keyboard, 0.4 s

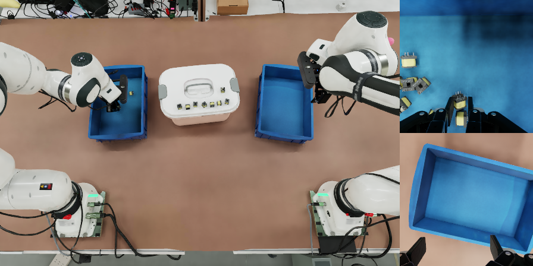R 414 800 462, 0 100 1, -12 -1 99, 90. L -396 1007 505, 0 100 -1, 7 -1 -100, 24. Camera 1040, -1 94 35, 100 1 0

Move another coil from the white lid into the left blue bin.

L> z10
